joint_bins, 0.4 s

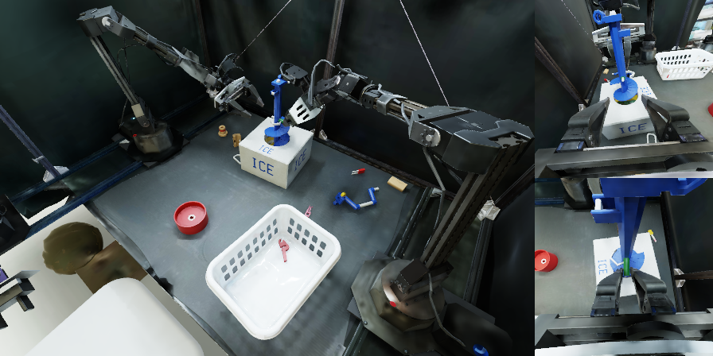R joints -34 8 6 35 42 -51, 212 8 197, 0 69 -73, 100 -2 -2, 11. L joints 58 -9 51 76 -56 -42, 209 134 195, 4 -98 -22, -99 -2 -10, 61. Camera -345 -354 654, 54 42 -73, 62 -79 0

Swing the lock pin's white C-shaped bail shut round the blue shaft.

128 128 128 128 128 128 0 116 141 117 125 132 117 253
